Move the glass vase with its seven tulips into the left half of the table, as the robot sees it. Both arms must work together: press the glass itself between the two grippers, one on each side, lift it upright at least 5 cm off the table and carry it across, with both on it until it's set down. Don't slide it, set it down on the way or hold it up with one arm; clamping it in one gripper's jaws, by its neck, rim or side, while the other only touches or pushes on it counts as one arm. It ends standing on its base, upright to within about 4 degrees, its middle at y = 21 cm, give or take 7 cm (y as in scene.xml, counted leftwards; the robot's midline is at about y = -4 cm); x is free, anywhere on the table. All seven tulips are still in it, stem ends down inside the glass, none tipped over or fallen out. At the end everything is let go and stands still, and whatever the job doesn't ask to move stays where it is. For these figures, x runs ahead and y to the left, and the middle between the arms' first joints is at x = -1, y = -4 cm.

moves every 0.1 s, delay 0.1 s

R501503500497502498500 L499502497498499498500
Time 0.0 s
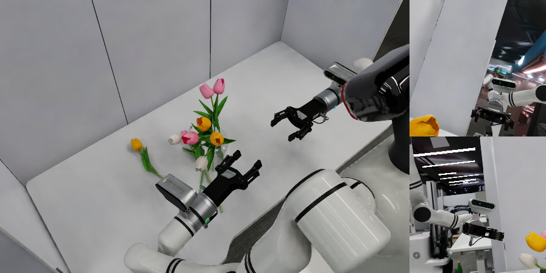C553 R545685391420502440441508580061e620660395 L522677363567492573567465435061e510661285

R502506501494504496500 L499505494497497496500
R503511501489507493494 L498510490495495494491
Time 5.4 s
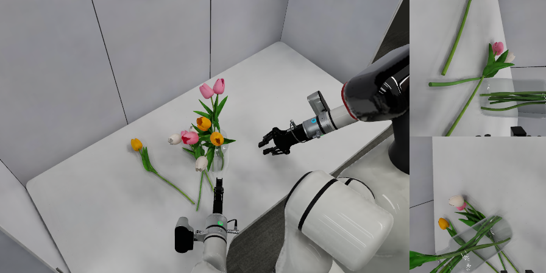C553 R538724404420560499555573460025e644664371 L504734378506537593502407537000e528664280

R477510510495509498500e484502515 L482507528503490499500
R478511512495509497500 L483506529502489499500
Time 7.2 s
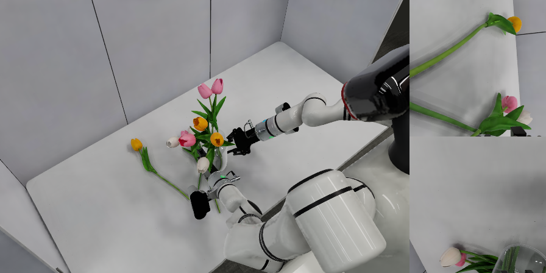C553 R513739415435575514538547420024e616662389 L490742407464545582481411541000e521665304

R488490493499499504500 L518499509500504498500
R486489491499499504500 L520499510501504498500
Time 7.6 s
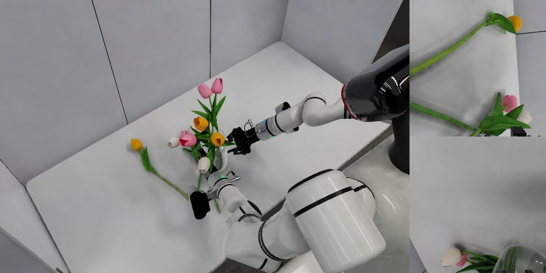C553 R513739415435575514538547420024e617661391 L490742407464545582480411540000e520664305

R484487490499497505500 L524499512500506498500
R484487489499498505500 L524499512500506498500
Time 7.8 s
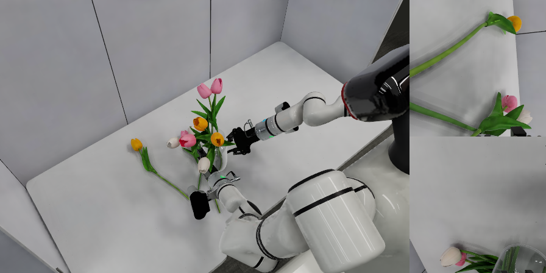C553 R513739415435575513538547421024e617660394 L490742407464545582481411540000e519664305

R484488488499499505500 L524499511500506498500
R484488488499499505500 L524499511500506498500
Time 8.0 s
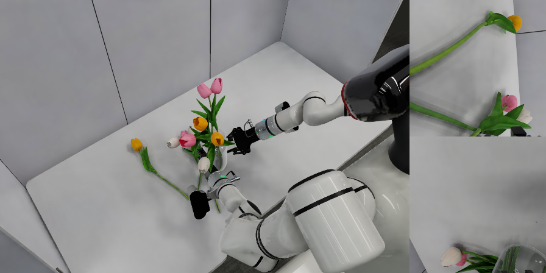C553 R513739415435575513538547421024e617660394 L490742407464545582481411541000e519664305

R484487488498498505500e497499502 L524499510501505498500
R484487487498498505500e497498502 L524499510501505498500
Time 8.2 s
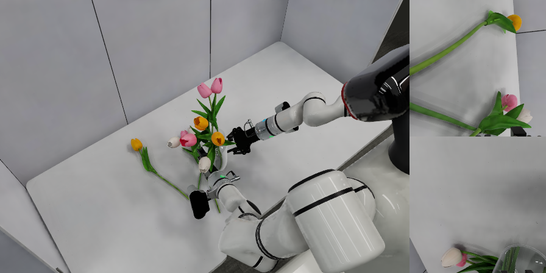C553 R513739415435575513538548421024e617660394 L490742407465545582480411541000e519664305

R484488488499498505500 L524499511500506499500
R485488489499498505500 L524499511500506499500
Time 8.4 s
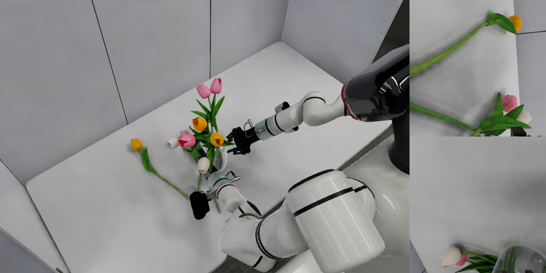C553 R513739415435575513538547420024e617660395 L490742407464545582480411540000e519664305

R485488489499498505500 L524499511500506498500
R484488489499498505500 L524499511500505498500
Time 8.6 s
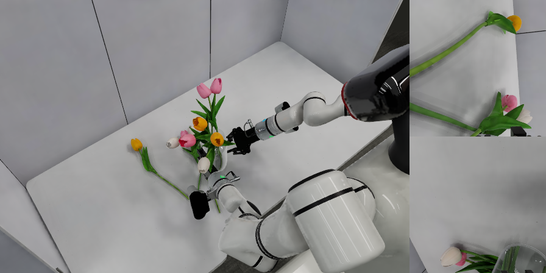C553 R513739415434574513538547421024e617659395 L490742407464545582481411540000e519664305

R484488488499498504500 L524499511500505498500
R484481488499498505500 L524492511501505498500
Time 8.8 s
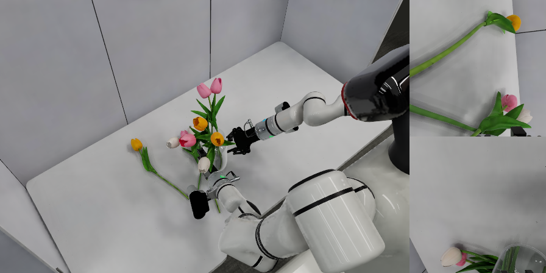C553 R513739415434574513538547421024e617659395 L490742407464545582481411541000e519664305

R483474488499499505500 L524484512501505498500
R482461488499499506500 L522472512502505498500
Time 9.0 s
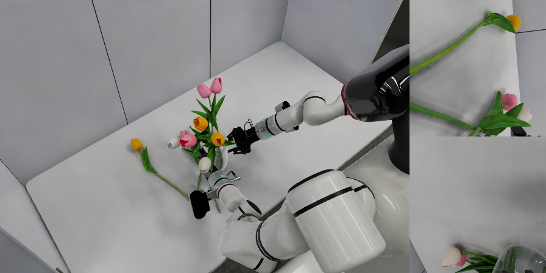C553 R513738415435575513539547421024e617659395 L491742407465545582482411541000e519664304

R482454487498498506500e503495510 L523466511502505497500
R483452485498497506500e502494512 L523465508501504496500
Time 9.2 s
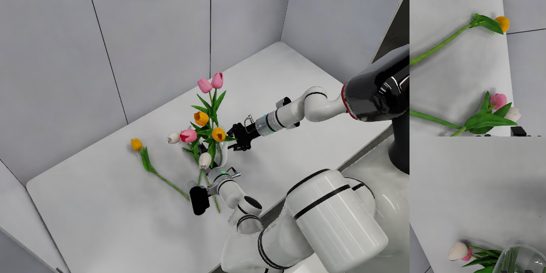C553 R513732415435575514537547420024e618659396 L490735407464544582484410541000e521665298

R484452483499497505500 L525466506502504494500e508501479
R483458480499497505500 L524471503503504493500e485496482
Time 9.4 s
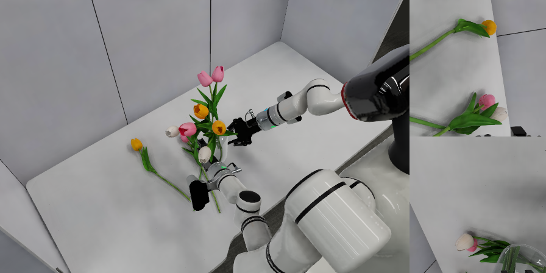C553 R513725415435575514537547420024e619658398 L490728407464545582485411542000e525666293

R482464478499497506500 L522476501502504494500
R483475482499498506500 L523486505502506497500
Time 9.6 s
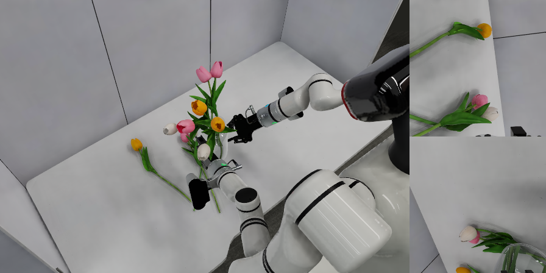C553 R512720413435575514538547421024e619658399 L490724405463546581482411542000e522665289

R483482486499498506500e496497504 L523491511503506497500
R485486487498498505500e497497505 L525495512503506497500
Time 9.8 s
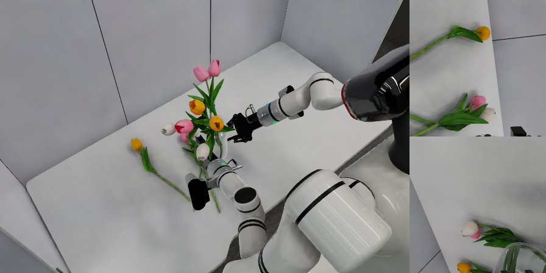C553 R512718412435575514538548420024e619658399 L490722404463546581481411542000e519664287

R485485489499497505500 L525494513503506498500
R485485488499497506500 L525493513503506498500
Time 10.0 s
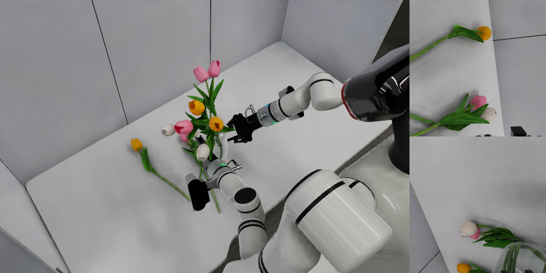C553 R512718412435575514538547420024e619657400 L490722404463546581481411542000e519664287

R484485488498497506500 L524493513503506497500e498500502
R484485488498498506500 L524493512503506497500e497500502
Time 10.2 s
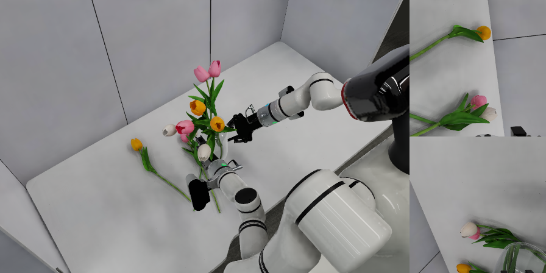C553 R512718412435575514538548421025e619657400 L490723404463546581481411542000e519664287

R484485488498498506500 L524493513503506498500
R484485488499498506500 L523493513503506498500
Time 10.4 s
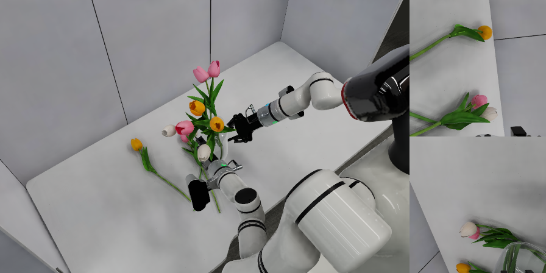C553 R512718412435575514538547420025e619657400 L490723403464546581481411542000e519664287

R484485488499498506500 L524493513502506498500
R484486481498497506500 L523493507502506498500
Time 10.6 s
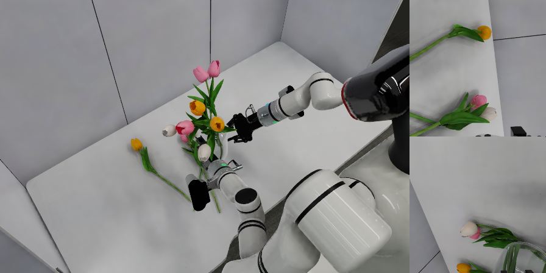C553 R512718412435575514538548421025e619657400 L490722404463546581481411542000e519664287

R483485475498497506500 L522493500503505498500
R481486463498495505500 L521494488503503498500
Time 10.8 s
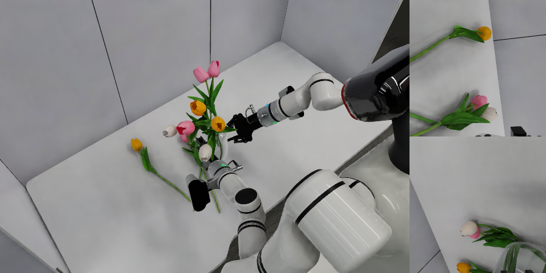C553 R512718411435574514538548421025e619657400 L490722402463546581481411542000e519664286

R481486455498493505500e492501497 L520494479503502497500e504496475
R482487459498493505500e493498501 L521495484503502497500e499495480
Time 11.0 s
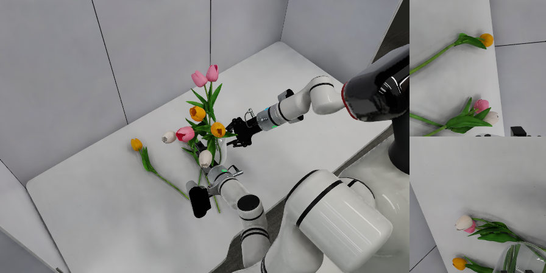C553 R511718408435574513539548421025e619658398 L489722399461546580481411541000e521664283

R482485460499492505500 L520493485502502499500
R481485455498490506500 L520493481502500499500
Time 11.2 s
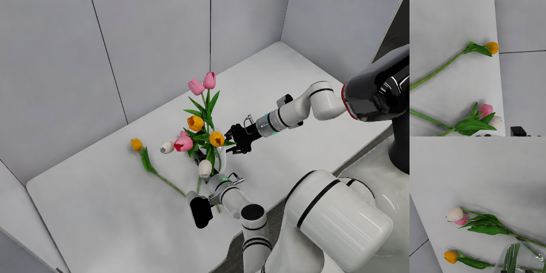C553 R510718401434575510542548423025e617658399 L489722391459546579478411540000e521662277

R482486455497490505500 L519495482502499498500
R482486454497490505500e488495505 L518495482503498498500
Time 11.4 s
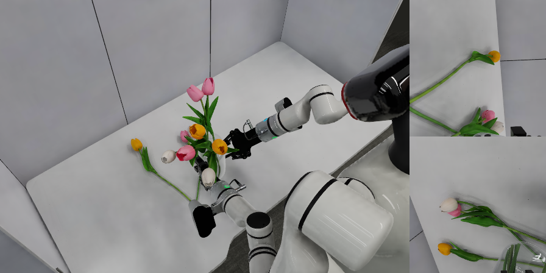C553 R509718397434575508545548425025e617658398 L488722386456546577477411540000e523661274

R481485451497488505500e486493507 L517494479503497498500e512494482
R482485456498488506500 L518494484502498499500e507494486
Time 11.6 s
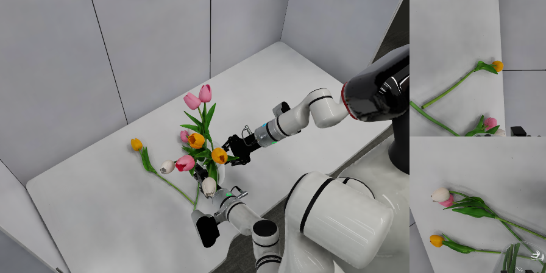C553 R508718389434575504550547427025e614657399 L488722377451546574474411537000e527660269

R482485455497488506500 L517494484502498499500
R483486450497487505500 L517496480502497498500
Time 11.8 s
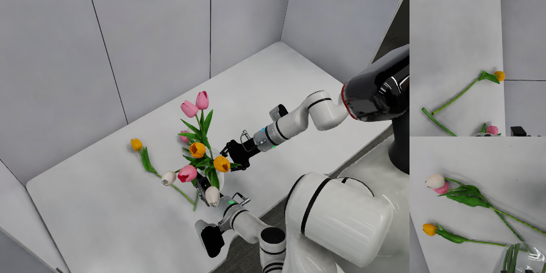C553 R507718385433575500554548431025e613656400 L487722371446545571472411536000e528659266

R483486452496488505500e483492504 L516495484502497499500
R484487451496489505500e482492502 L515497484502497499500
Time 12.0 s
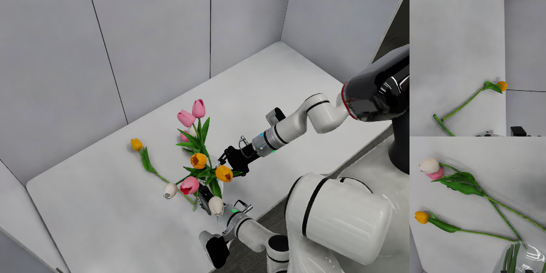C553 R506718379434575495559548435025e611655401 L487722364442545567470411534000e531657262

R484488448496488505500 L515498483503497499500
R485490451495489504500 L516500486502499499500
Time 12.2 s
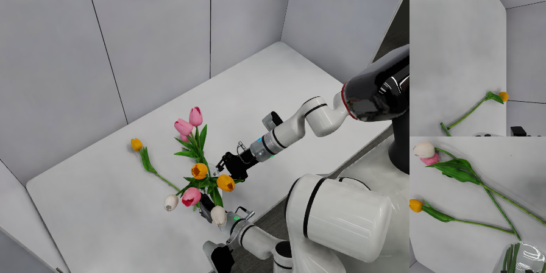C553 R504718375434574493561549438025e608653402 L487722359438545565468411532000e533656261

R486501456495491504500 L515511493501501499500
R487511460496492504500 L515521498502501499500
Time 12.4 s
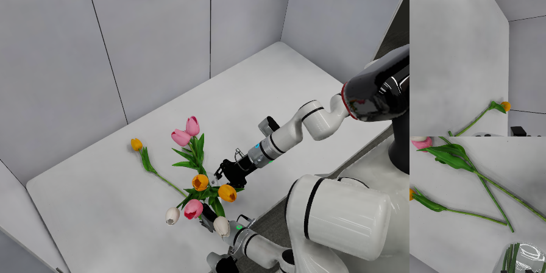C553 R503719369435575488565548441025e606653401 L486723352435545561467411530000e535655259

R489510464496493504500 L515520503502501499500
R489506471495495505500 L514516512502503499500
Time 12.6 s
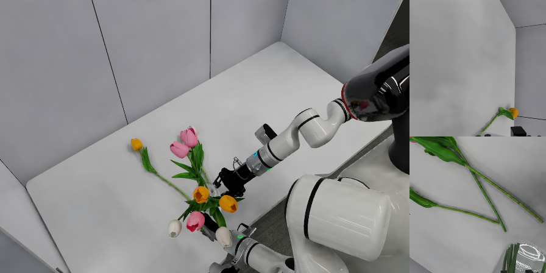C553 R503726364436575486568548444025e604654399 L487729347433545559465411529000e535656260

R490505476495497505500e493499495 L514515517502505499500
R491499478495498504500e492498498 L514509519502506499500
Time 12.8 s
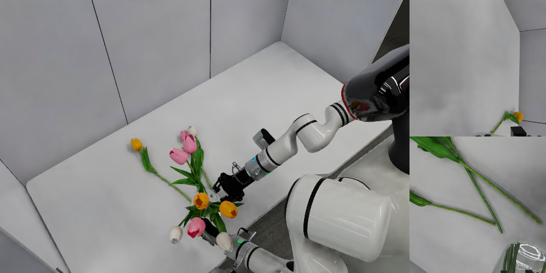C553 R503730363436575484569547445025e603654398 L487734345432546558464411529000e535657262

R489495479497496505500 L513505520503505500500
R489496479496497505500 L514506520503505500500
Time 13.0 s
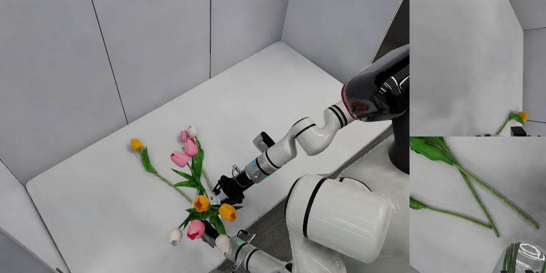C553 R502733363436575484569548445025e602653398 L487736346432546558464411529000e535658264

R491495478496497504500 L515504519502505499500e493505510
R490492478496498504500 L514502519502506499500e492504508
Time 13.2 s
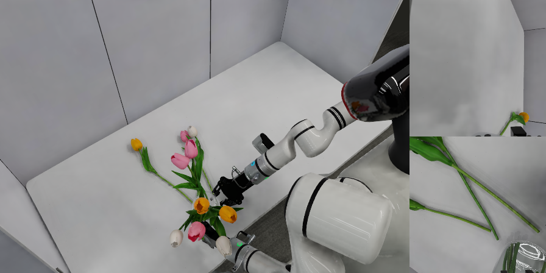C553 R502735364435575484569548445025e601654397 L487738346432545558465411529000e534659266

R490492477495498504500 L514502519502506499500
R490490476495497505500e494498498 L514500518502505499500
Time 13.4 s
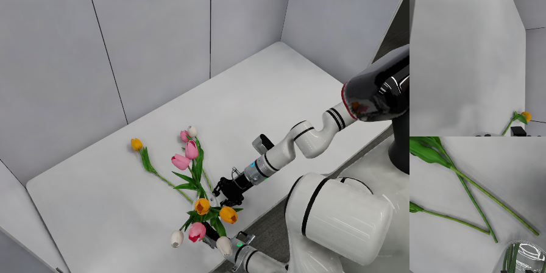C553 R502736364436575485569548445025e601654396 L487740346432546558465411529000e533660267

R491490478496497505500e494497500 L514500517502505499500
R492491480497497504500 L515501518502505498500
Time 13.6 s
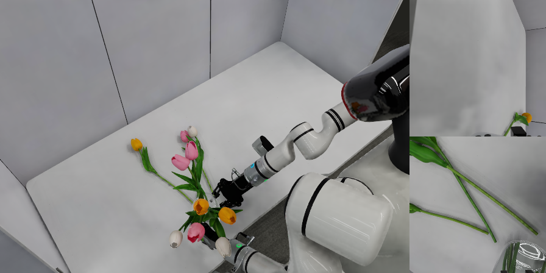C553 R502737363435574484568548444025e601653396 L486740345432545558465411529000e532660268

R493491480497497503500 L516501519502505498500
R494492481497497503500 L515502517502504498500
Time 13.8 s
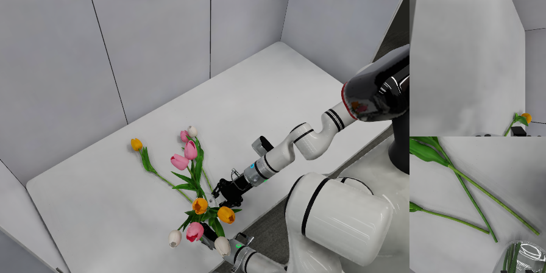C553 R502737363435574484568548445025e600653397 L486740345432545558466411529000e532660268

R495493482497498502500 L514503515502504498500
R496494483497498502500 L514502514502504498500
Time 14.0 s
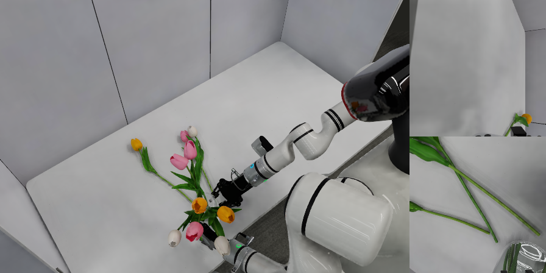C553 R502737363435574484568548445025e600653397 L486741345431545557466411529000e533661269

R496493483497498502500 L514501515501505498500
R496493483497498502500 L514500515501505498500e496501503
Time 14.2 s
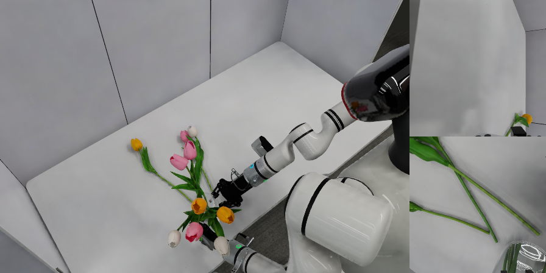C553 R502737363435574484568548445025e600653397 L486741345431545557466411529000e532661269

R496493483497498502500 L514500515502504498500
R496493483497498502500 L514500515502504498500
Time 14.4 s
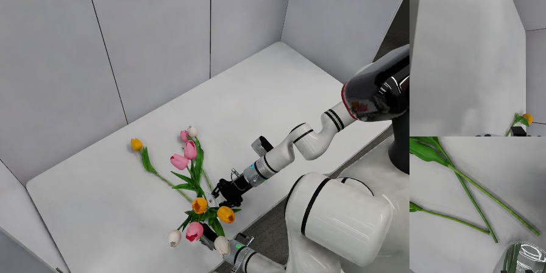C553 R502737363435574485568548445025e600653397 L486741345432545558466411529000e532661269

R496493483497498502500 L514500515502504498500
R496493483497498502500 L514500515501504498500
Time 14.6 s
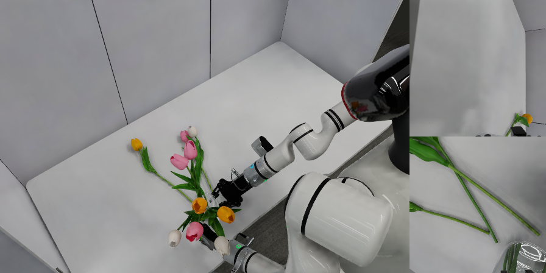C553 R502737363435574485568548445025e600653397 L486741345431545558466410529000e532661269

R496493483497498502500 L514500515501504498500
R495493482497498502500 L514500515502504497500
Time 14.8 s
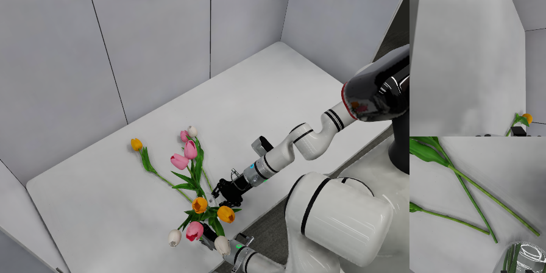C553 R502737363435574485568548445025e600653397 L486741345431545557466411529000e532661270

R495493482497498503500 L514500515502504497500
R495492482497498503500 L514500515502504497500
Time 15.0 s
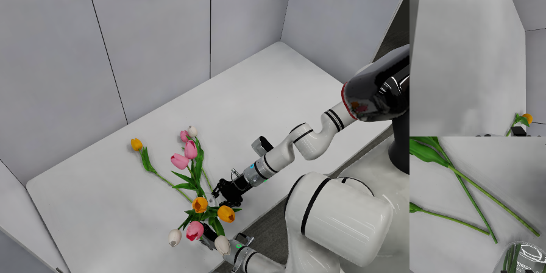C553 R502737363435574485568548445025e600653397 L486741345431545557466411529000e532661270

R495492482496498502500 L514500514502504498500
R497494486497498501500 L510500509501503498500
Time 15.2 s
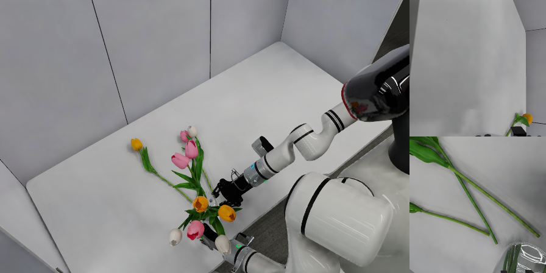C553 R502737363435574485568548445025e600653396 L486741345431545557466411529000e532661269

R499497491499499501500 L506501505500502499500
R500499495 L503501502500501499500
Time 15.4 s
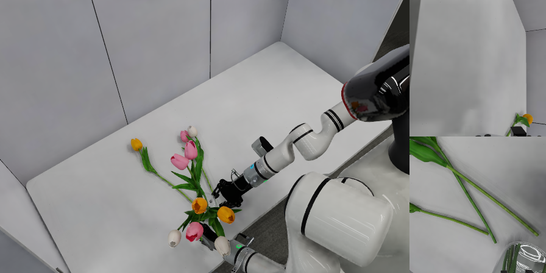C553 R502737363435574484568548445025e600653397 L486741345432545557466411529000e532661269

R502502498500500500500 L499501498500499500500
R504501502 L497501495
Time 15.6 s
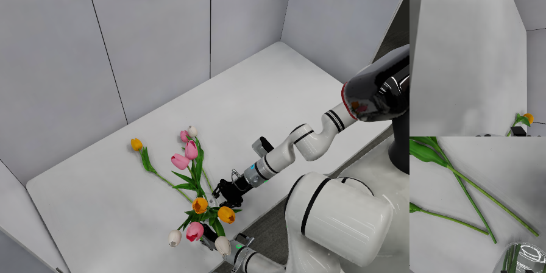C553 R502737363435574485568548445025e600653396 L486741345432545557466411529000e532661269

R506500505 L494500492
R514496507500500500509 L494498484500500500518
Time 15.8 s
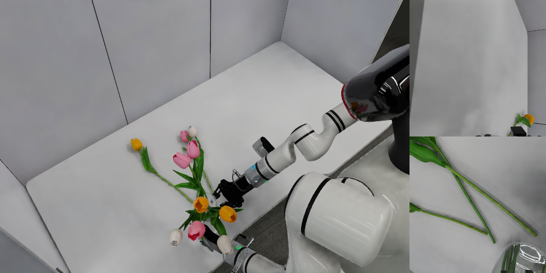C553 R503737363435574484568548445025e601653397 L486742344432545557465411529000e531661269

R521492508500500500509 L496497478500500500518
R526491510500500499521 L498497473500500500539
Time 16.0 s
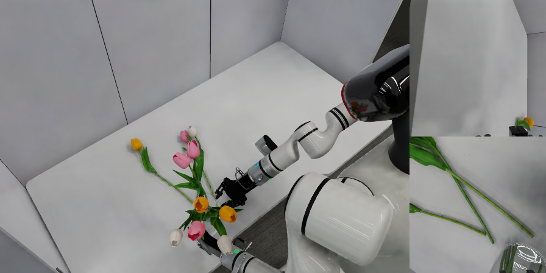C553 R505736364435574484568548445027e603653398 L485741342432545557465411529004e531660267

R525491511501501499517 L498496475500500500528
R521492509501501500510e527505504 L499496479500500501516
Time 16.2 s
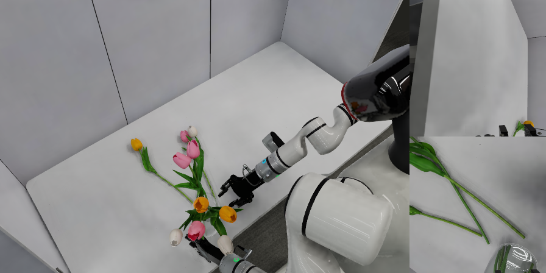C553 R511734365435574484568548445043e609654402 L484741336432546557465411529033e530658264

R517494507500500500513e524505501 L499496483500500501522
R515496506500501499512 L499498485500500500519
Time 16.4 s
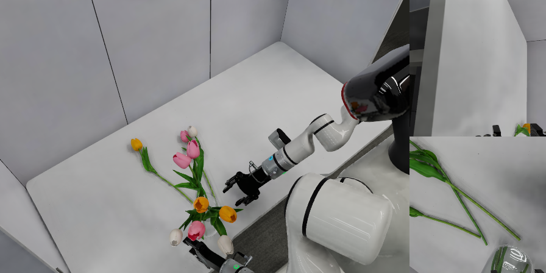C553 R514732366435574484568549446049e613654403 L484740333432545557465411529042e529657262

R513496505500501499507 L499498488500500500512
R509496503 L500498491
